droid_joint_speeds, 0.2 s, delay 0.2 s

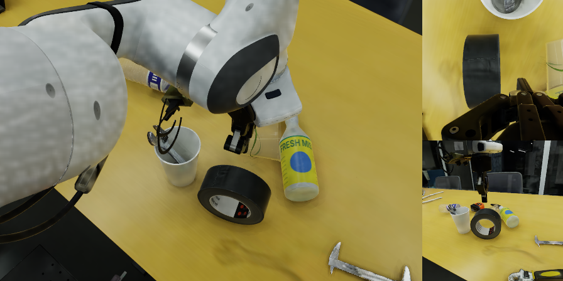R joints -13 -12 21 -132 6 120 73, 465 81 154, -2 3 -100, 92 38 -1, 0. Camera 124 -171 796, 41 38 -83, 69 -73 0

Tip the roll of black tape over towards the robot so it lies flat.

[-0.04, 0.01, 0.05, 0.02, -0.02, -0.02, 0.01, 1.00]
